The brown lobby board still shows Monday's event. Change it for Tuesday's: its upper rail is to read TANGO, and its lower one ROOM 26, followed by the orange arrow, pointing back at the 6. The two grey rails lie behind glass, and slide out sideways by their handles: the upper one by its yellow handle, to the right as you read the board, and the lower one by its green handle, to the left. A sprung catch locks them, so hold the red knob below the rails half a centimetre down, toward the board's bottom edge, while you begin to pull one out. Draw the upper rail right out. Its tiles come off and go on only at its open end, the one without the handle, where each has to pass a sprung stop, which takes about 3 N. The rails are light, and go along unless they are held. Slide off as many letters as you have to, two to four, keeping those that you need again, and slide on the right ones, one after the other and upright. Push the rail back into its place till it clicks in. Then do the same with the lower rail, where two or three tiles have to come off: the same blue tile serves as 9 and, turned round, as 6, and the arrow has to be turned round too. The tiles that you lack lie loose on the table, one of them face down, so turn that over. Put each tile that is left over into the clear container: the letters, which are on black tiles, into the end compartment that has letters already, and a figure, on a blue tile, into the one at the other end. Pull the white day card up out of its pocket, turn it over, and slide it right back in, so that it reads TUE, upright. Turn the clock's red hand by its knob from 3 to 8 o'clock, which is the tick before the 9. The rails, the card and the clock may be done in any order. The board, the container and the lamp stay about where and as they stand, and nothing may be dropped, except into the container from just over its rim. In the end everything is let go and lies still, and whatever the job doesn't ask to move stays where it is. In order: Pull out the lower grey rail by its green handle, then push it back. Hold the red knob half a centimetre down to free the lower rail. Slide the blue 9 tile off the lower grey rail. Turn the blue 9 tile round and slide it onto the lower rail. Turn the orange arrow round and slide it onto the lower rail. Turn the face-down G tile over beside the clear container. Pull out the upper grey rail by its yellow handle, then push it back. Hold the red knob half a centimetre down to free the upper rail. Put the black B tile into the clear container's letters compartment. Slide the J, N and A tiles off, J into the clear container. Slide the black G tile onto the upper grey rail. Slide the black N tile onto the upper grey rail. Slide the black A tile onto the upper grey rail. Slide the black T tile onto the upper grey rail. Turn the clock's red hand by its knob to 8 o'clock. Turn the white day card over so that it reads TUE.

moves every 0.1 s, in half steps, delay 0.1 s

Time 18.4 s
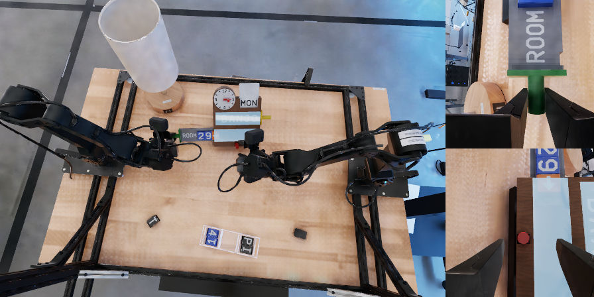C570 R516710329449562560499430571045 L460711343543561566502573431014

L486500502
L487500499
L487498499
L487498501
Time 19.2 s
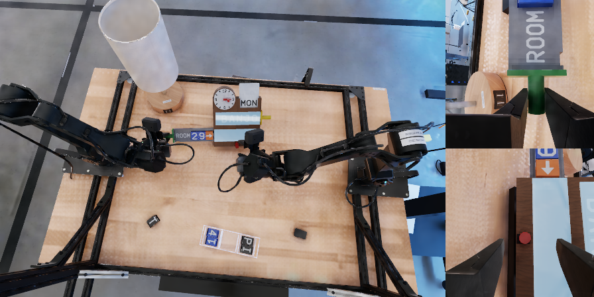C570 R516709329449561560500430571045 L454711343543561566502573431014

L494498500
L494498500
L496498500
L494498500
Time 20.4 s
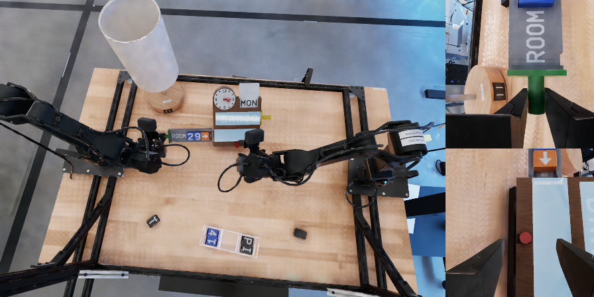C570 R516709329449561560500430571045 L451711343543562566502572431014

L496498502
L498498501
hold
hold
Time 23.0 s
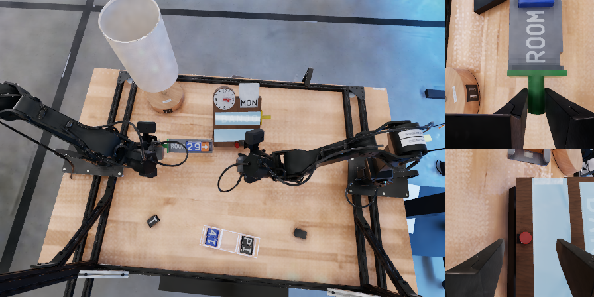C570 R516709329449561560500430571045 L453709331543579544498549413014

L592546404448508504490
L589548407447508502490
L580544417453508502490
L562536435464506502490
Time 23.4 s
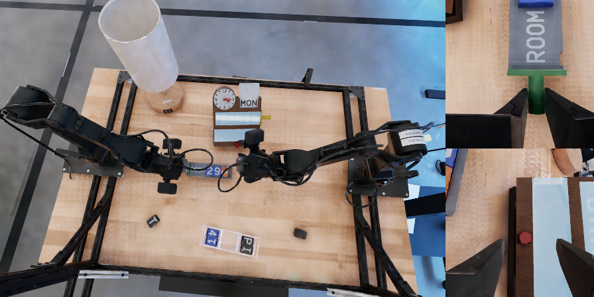C570 R516709329449561560500430571045 L471719313542590512493516402014

L538524461478504500490
L515510483491502499490
L503502497
hold
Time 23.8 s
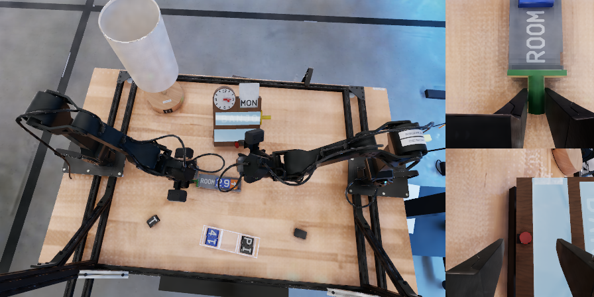C570 R516709329449561560500430571045 L477724306541591499490503401014

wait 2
L500502500
L500504500
L500506500
L500506500
L502506499
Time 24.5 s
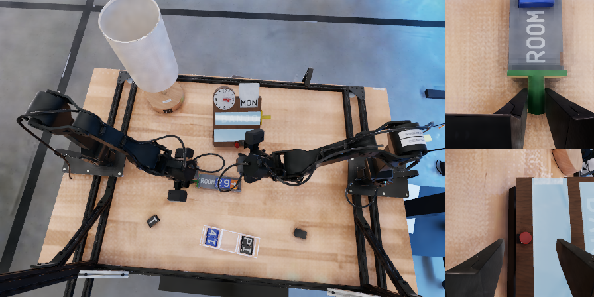C570 R516709329449561560500430571045 L477725306541591499490503401014

L500506500
L498506501
L500506500
L498506501
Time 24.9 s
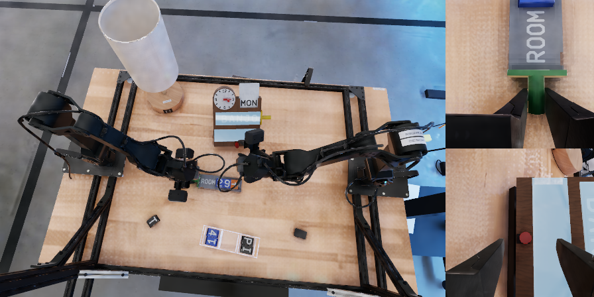C570 R516709329449561560500430571045 L478725306542591499490503400014

L497506499
hold
hold
hold
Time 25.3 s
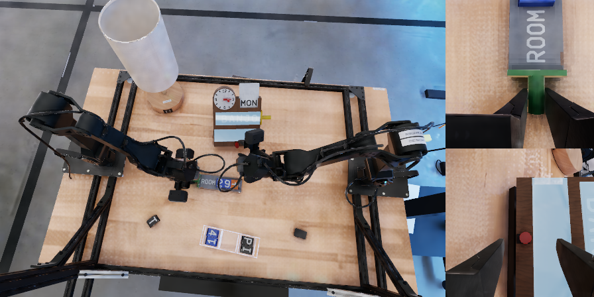C570 R516709329449561560500430571045 L478726306542591499491503400014

hold
R493504494496500500500
R483514479482500499500
R468526459464500497500
R461536438446500496500
R462538425436504492500
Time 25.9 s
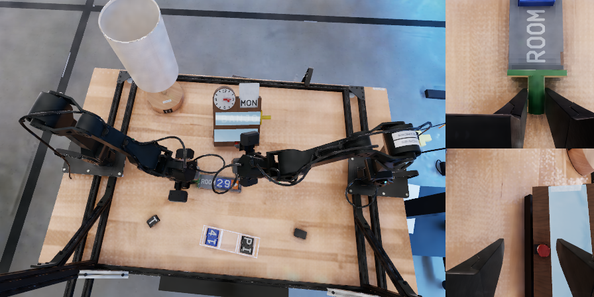C570 R512713323450571550499442582045 L478726306542591499491503400014

R469534415432510487500
R480530415435514484500
R489522422441516483500
R494512440453516485500
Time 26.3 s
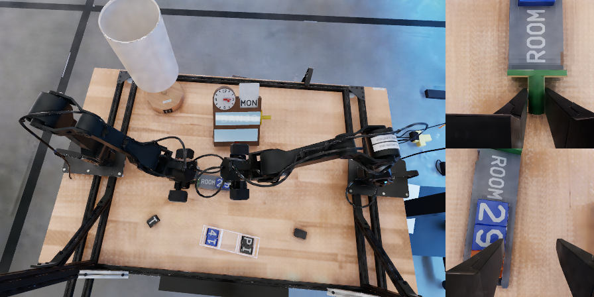C570 R507720306460590517504484599045 L478726306542591499490503400014

R499506461471510488500
R500502485489504494500
hold
hold
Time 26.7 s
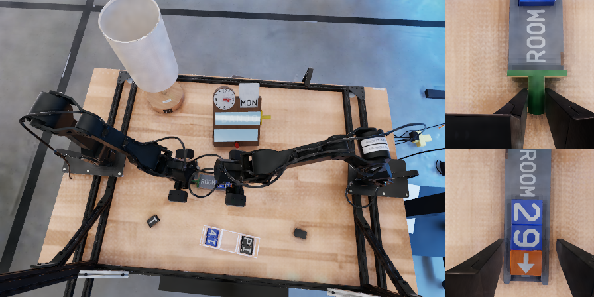C570 R507721299467594503510500599045 L478726306542591499490503400014

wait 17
R495508498
R490528498499502503500
R490534496
R495520498
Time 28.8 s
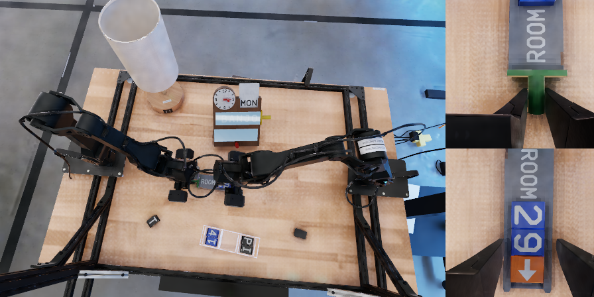C570 R506724299466594503510500599045 L478726306542591499490503400014

R499504498
hold
hold
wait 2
R500500500500502500460
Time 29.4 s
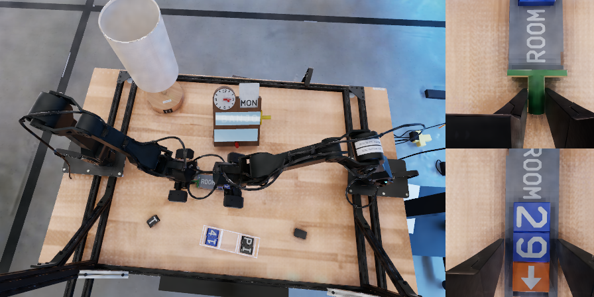C570 R505725299466594503511501599045 L478726306542591499490503400014

R500500500500502500460
R500500500500500500468
R500500500500500500470
R501500502500500500470
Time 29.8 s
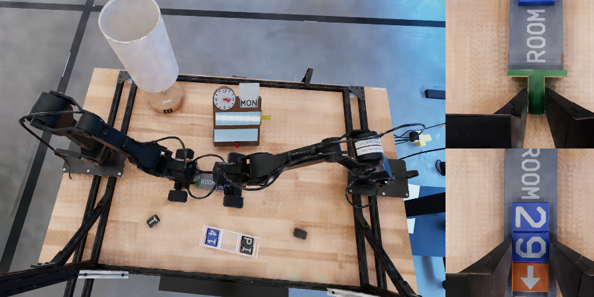C570 R505725299466594503511501599031 L477726305542591498490503401014

R500500500500500500469
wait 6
R513502499
R525502498
R530502499
R532502498
R531502496
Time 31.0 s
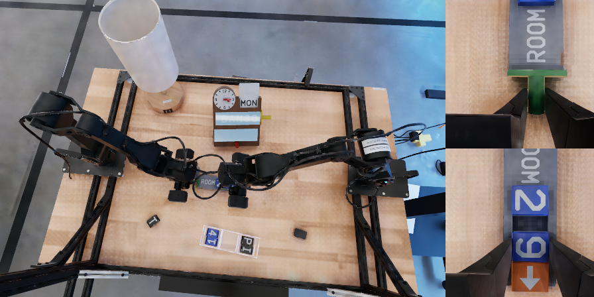C570 R510725298466594503511501599031 L478726306542591499490503401014

R525502498
R525502498
R529502497
R532502498
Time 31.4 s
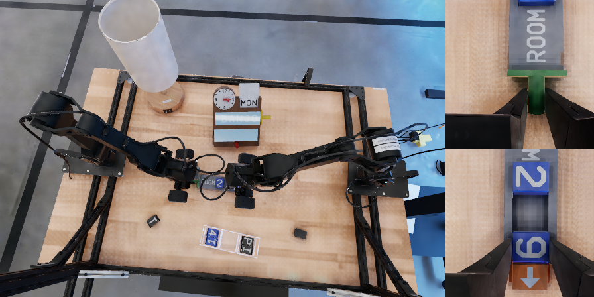C570 R515725298466594503511501599031 L478726306542591499490503401014

R532504498
R532504498
R525502498
R523500499
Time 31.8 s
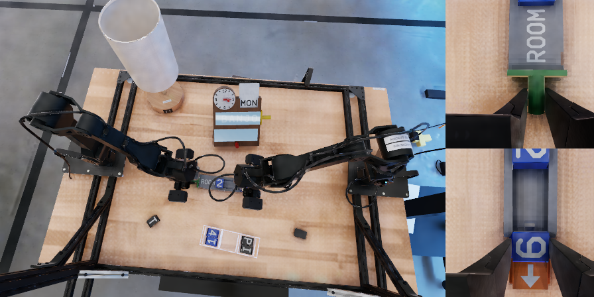C570 R521726297466594503511501599031 L478726306542591499490503401014

R523500497
R521500498
R520502501
R515502500
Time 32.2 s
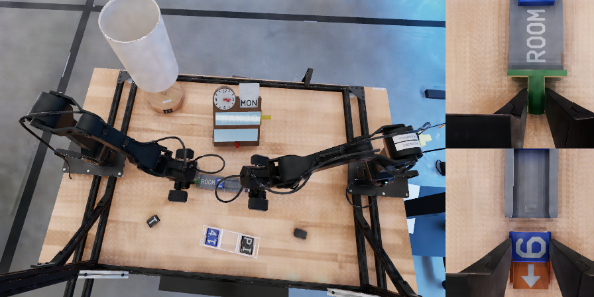C570 R525726297466594503511501599031 L478726306542591499490503401014

R504498500
R496492500
R494482502
R498474501
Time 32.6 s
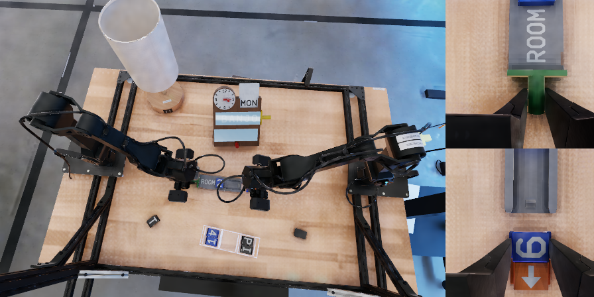C570 R526725297466594503511501599031 L478726306542591499490503401014

R498478501
R498482494
R497480486
R497486488
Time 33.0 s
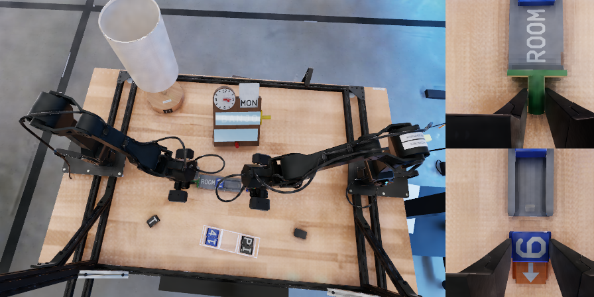C570 R525720296466594503511501599031 L477726306542591499490503401014

R498494496
R501500502
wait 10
R490510472
R478528416499498498490
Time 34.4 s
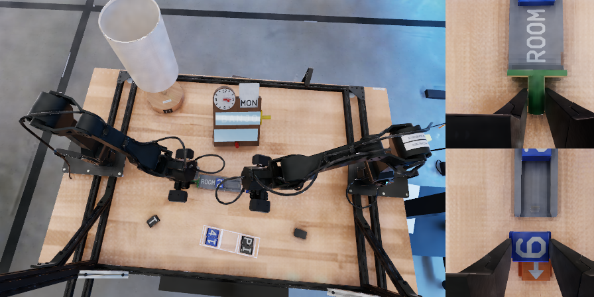C570 R525719294466594503511501599031 L477726306542591499490503401014

R476532400
R489518442
R497504488
hold
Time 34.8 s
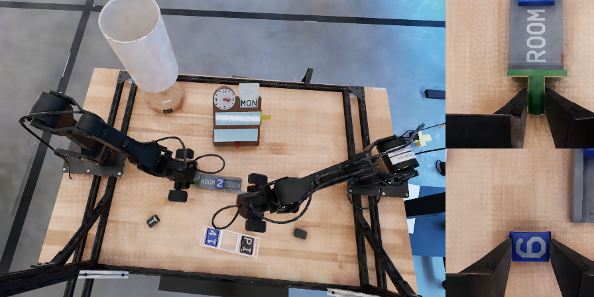C570 R522724281466594503510501599031 L477726306542591499490503401014

hold
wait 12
R500506500
R498512501
R498514501
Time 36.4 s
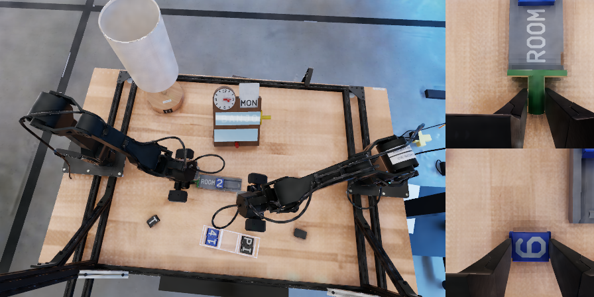C570 R522724281466594503511501599031 L477726306542591499490503401014

R500510500
R502506499499500498515
R500502500500500500515
R499500498500500500513
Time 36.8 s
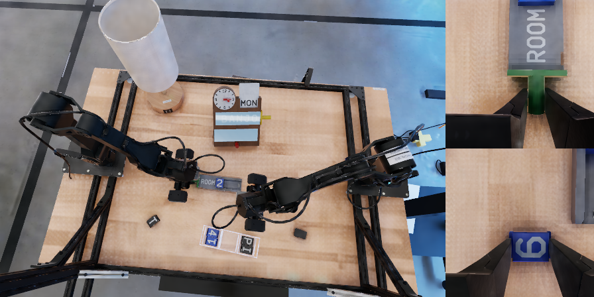C570 R522726281466594503511501599043 L477726306542591499490503401014

R500502500
hold
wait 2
R500488500
R500476500
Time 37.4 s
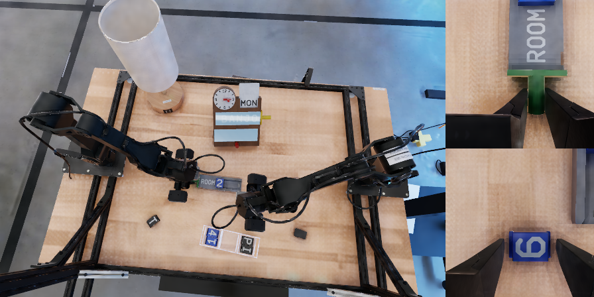C570 R522726281467594503511501599044 L477726306542591499490503401014

R502470499
R500474500
R500488500517456499500
R500496500533414497500
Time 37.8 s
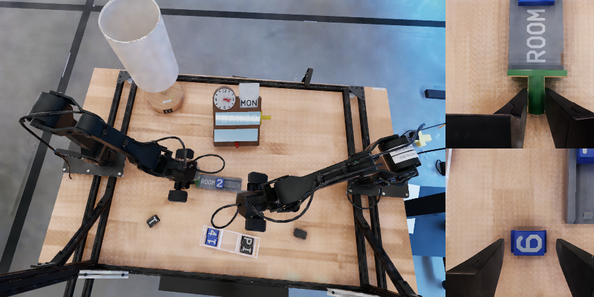C570 R522721281466594503503498600044 L477726306542591499490503401014

R500500500544392497500
R500500500544392497500
R500500500544394497500
R500500500542394498500
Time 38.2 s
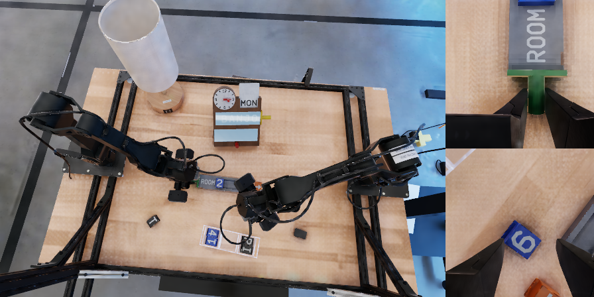C570 R522721281466594504440476576044 L477726306542591499490503401014

R502502499542394496500
R503500501543394495500
R500498500544392497500
R500500500542394498500
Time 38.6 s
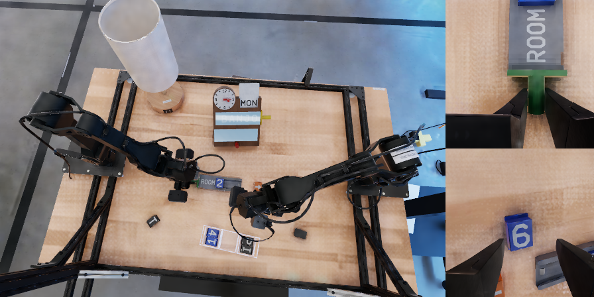C570 R523721282466594505406466496044 L477726306542591499490503401014

R500500500542394498500
R500500500542394498500
R500500500525436498500
R502500499508478499500
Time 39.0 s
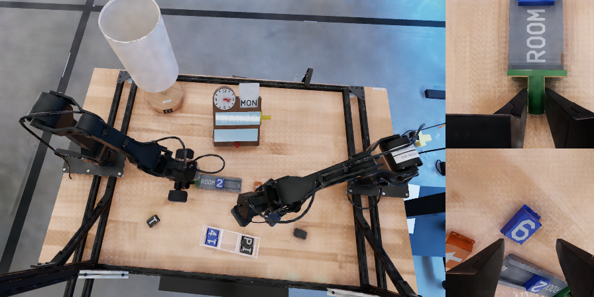C570 R522721283465594505431478431044 L477726306542591499490503401014

hold
hold
hold
hold
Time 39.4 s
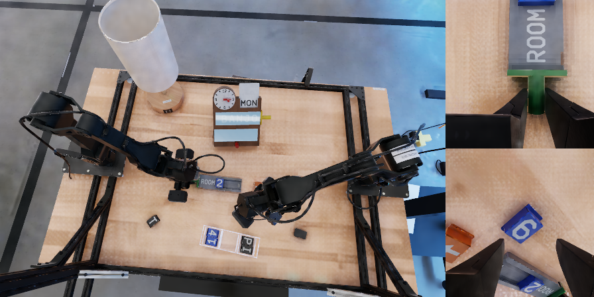C570 R522721283465594505430477433044 L477726306542591499490503401014

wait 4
R498502501501498497500
R496500500505488491500
R493502499508476484500
R495504498509464475500
R495504498509456470500
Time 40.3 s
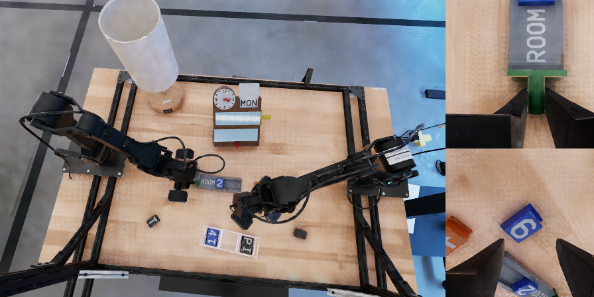C570 R522721283472596505436485424044 L477726306542591499490503401014

R497502499508450466500
R502498499505448465500
R507496501503450464500
R509494501500454468500
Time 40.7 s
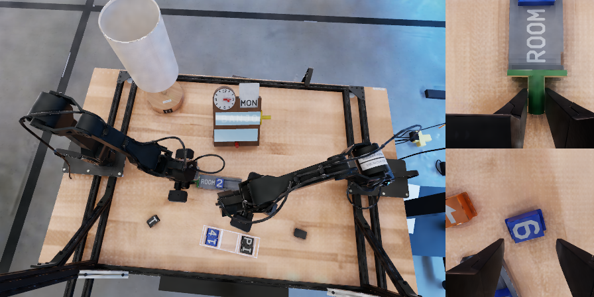C570 R522721283494600503464500407044 L477726306542591499490503401014

R510494502496460474500
R509494501495470478500
R507496501497482486500
R502498499498494496500
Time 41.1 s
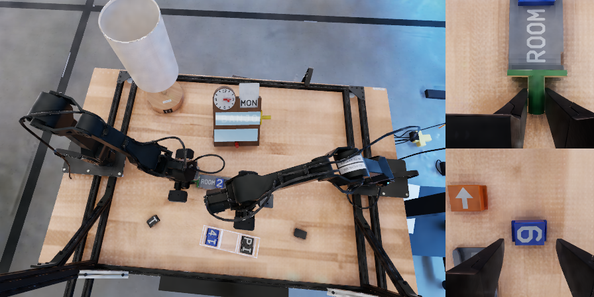C570 R523720283511599500488502401044 L477726306542591499490503401014

hold
hold
hold
hold
